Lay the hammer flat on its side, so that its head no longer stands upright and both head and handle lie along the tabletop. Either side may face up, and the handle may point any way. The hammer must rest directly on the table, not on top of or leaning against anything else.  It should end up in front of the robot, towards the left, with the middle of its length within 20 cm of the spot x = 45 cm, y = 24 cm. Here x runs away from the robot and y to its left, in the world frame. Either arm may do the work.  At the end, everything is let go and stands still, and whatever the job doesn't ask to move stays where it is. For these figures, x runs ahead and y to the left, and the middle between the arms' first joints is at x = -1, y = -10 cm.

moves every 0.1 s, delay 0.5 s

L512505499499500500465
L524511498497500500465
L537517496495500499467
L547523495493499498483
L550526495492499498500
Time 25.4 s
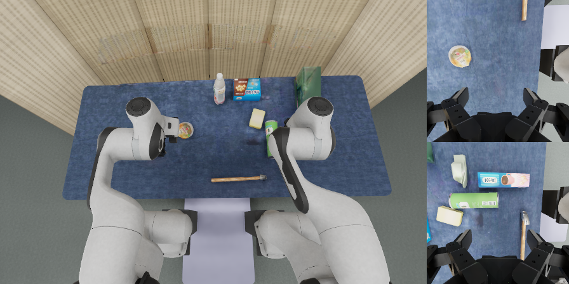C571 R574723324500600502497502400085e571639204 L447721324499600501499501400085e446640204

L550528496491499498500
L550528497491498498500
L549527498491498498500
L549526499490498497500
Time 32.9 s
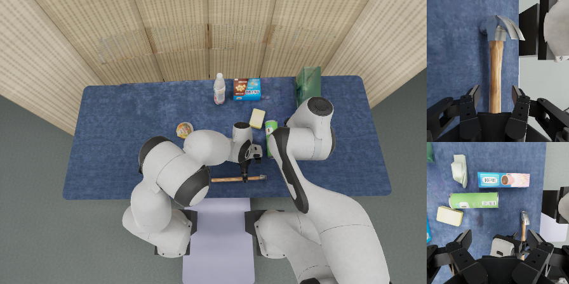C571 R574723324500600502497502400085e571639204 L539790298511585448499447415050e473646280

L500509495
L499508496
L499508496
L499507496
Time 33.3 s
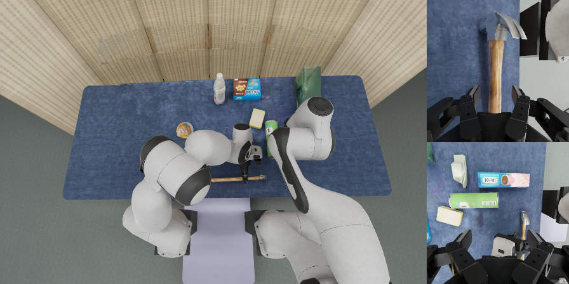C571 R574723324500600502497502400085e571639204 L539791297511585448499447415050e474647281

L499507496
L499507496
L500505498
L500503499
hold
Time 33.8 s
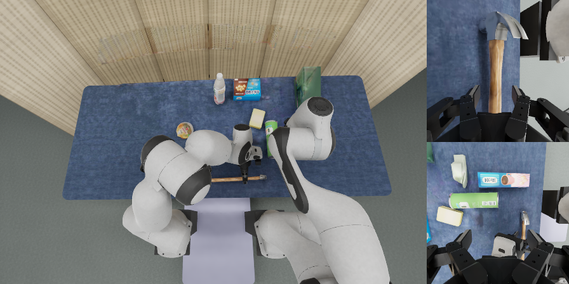C571 R574723324500600502497502400085e571639204 L539792297511585448499447415050e474647281

hold
L501498501
L501498501
L501498501
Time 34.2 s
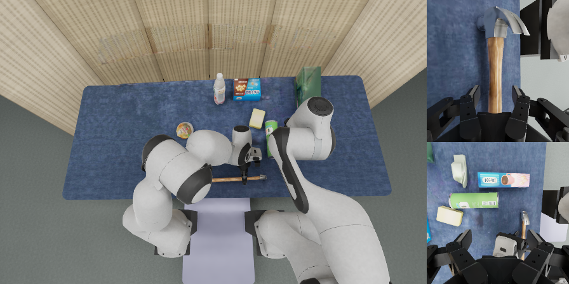C571 R574723324500600502497502400085e571639204 L538794296511584447497447415050e474648282

L501498501
L501498501
L501498501
L501498501
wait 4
L499499499499500501460
L499499499499500501460
L499499499499500501460
L499499499499500501467
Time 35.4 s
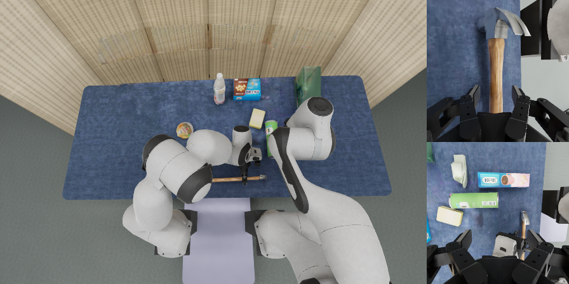C571 R574723324500600502497502400085e571639204 L539794296511584447497447415050e474648282

L499499499499500501480
L499499499499500501480
L499499499499500501480
hold
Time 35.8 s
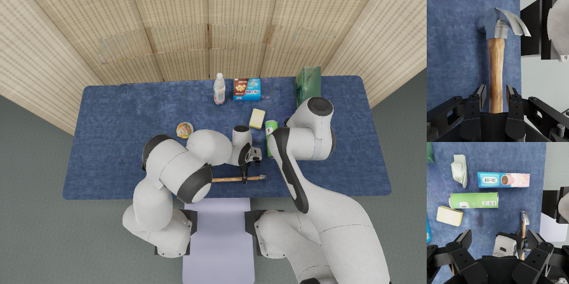C571 R574723324500600502497502400085e571639204 L539794296511584447497447415020e474648282

hold
hold
L500500502
L498486503
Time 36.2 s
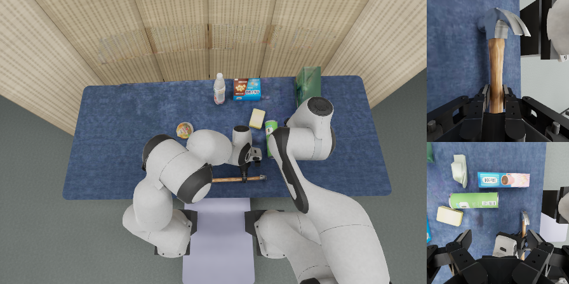C571 R574723324500600502497502400085e571639204 L539793296511584447497447415020e474648282

L495473504
L482455509502499502490
L469441514505497503490
L452437521509494505490
L437440523512491508490
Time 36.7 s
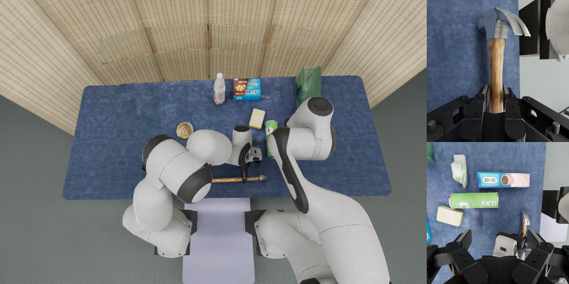C571 R574723324500600502497502400085e571639204 L539793296511584446497446416020e474647281

L444459514511493507490
L446472510511493508490
L449481508511493508490
L448485511511492509490
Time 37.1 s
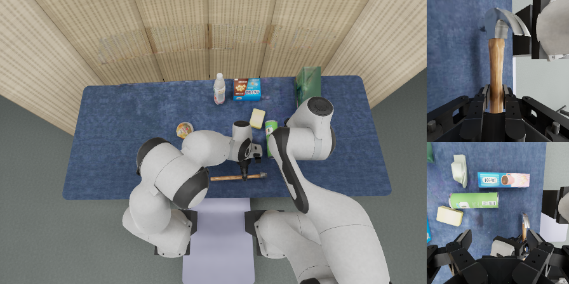C571 R574723324500600502497502400085e571639204 L536781299511584446500446416020e470643275

L458489509509494507490
L456488512511493508490
L453488514512492509490
L448487517514491510490
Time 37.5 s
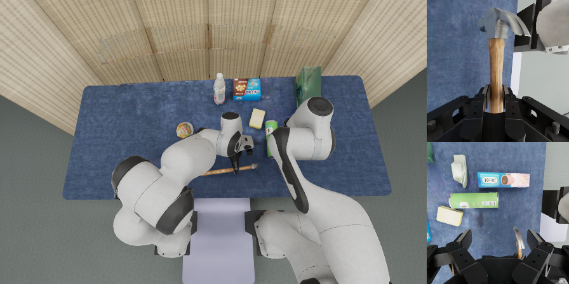C571 R574723324500600502497502400085e571639204 L523770305510589455511454412020e462635261

L445488519515490510490
L443489520517489510490
L447490518516489510490
L447492517517489510490
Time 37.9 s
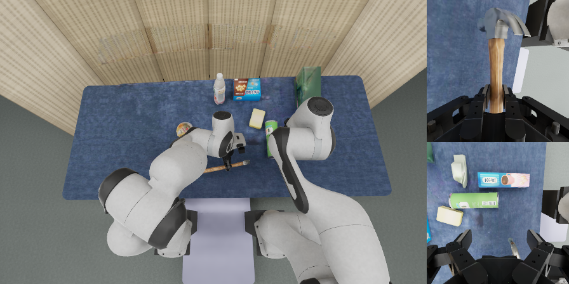C571 R574723324500600502497502400085e571639204 L512767308507592461521460411020e458633254

L447493517517489511490
L451495516516490510490
L450495516516490510490
L449496517516489511490
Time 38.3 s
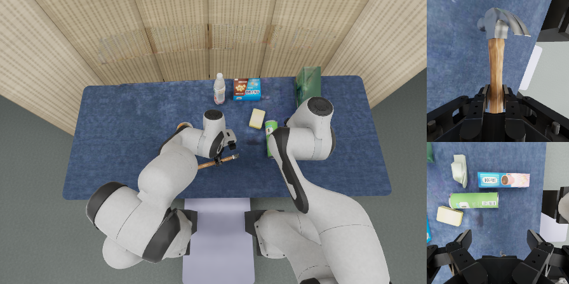C571 R574723324500600502497502400085e571639204 L499764314502596471534472410020e454632246

L454497515515490510490
L453498516516490510490
L452498517517490511490
L456498515515491510490
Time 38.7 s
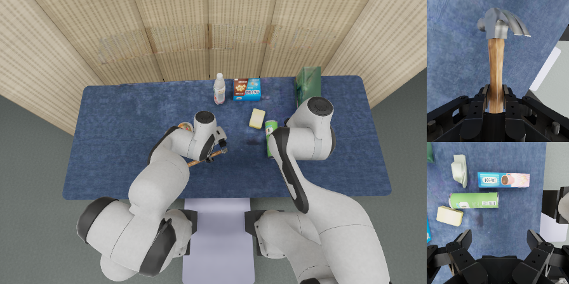C571 R574723324500600502497502400085e571639204 L484762319494598483548488413020e452631239

L455499515515491511490
L453500516516491511490
L458500514515492511490
L456502514515491510490
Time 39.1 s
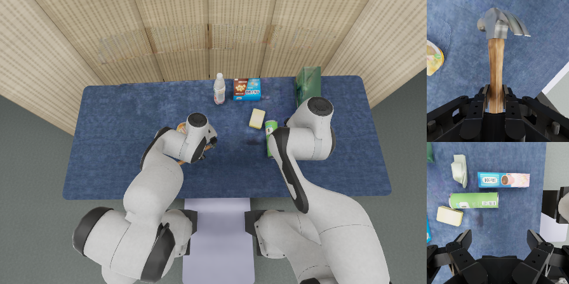C571 R574723324500600502497502400085e571639204 L473762324487599492558501419020e452632236

L455502515515491511490
L458502515515492510490
L458505515514492510490
L458508516514492510490
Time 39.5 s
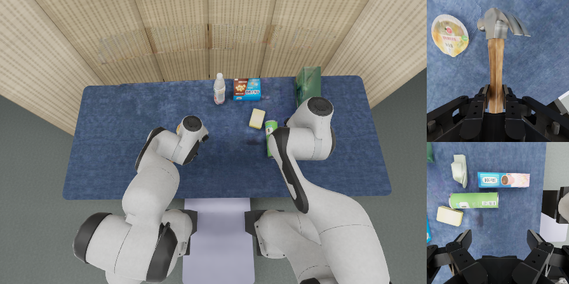C571 R574723324500600502497502400085e571639204 L459763329476597502567518428020e454632235

L461510515513492509490
L462516516512492507490
L464520517510492506490
L464524518510492505490
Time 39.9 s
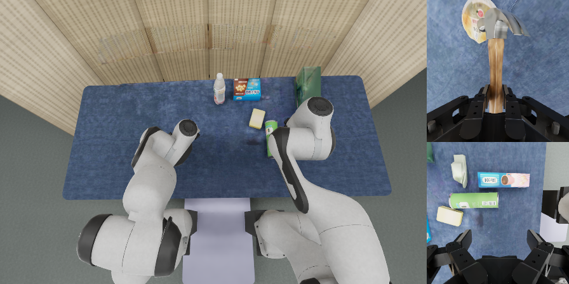C571 R574723324500600502497502400085e571639204 L447763333467594509572532438020e456632236

L479520516506495502490
L481523519506496501490
L480525521507496502490
L473527522508495504490
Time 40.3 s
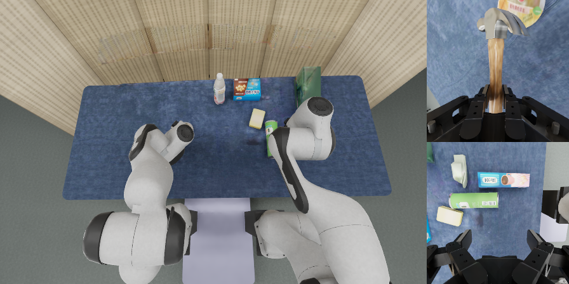C571 R574723324500600502497502400085e571639204 L433764337453587517573549452020e457632241

L481525517505496502490
L482530517504496501490
L481534517505496502490
L477538518506496503490
